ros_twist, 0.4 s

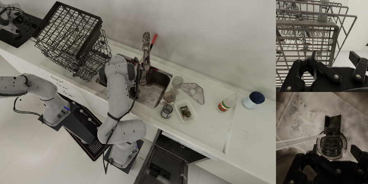R 519 -60 69, 2 -37 -93, -59 74 -31, 89. L 352 653 638, 49 2 -87, 0 100 2, 89. Camera -160 -481 1370, 45 24 -86, 47 -88 0

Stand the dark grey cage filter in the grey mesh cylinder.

right_twist: {linear: {x: 0.001, y: -0.001, z: -0.001}, angular: {x: 0.00, y: 0.00, z: 0.00}}
right_gripper: {position: 0.089}
left_twist: {linear: {x: 0.000, y: 0.000, z: 0.000}, angular: {x: 0.00, y: 0.00, z: 0.00}}
left_gripper: {position: 0.089}
